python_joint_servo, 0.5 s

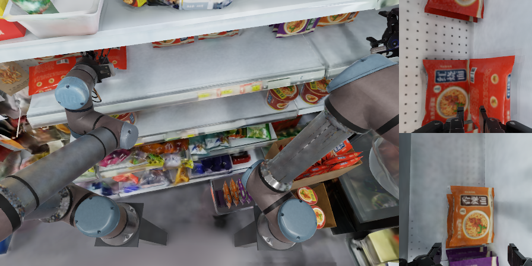R joints 33 -65 94 -175 -26 -121, 680 -664 136, 95 20 -24, -24 -4 -97, 88. L joints 69 -104 138 -186 -61 -104, 536 387 106, 90 20 -40, -39 -9 -92, 23. Camera -97 -25 678, 48 3 -87, 2 -100 -2
right.servo_j([0.576, -1.132, 1.647, -3.049, -0.447, -2.114])
right.gripper.move(0.088)
left.servo_j([1.210, -1.821, 2.407, -3.253, -1.062, -1.812])
left.gripper.move(0.023)

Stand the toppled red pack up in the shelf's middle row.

left.servo_j([1.210, -1.915, 2.442, -2.989, -1.118, -1.909])
left.gripper.move(0.000)
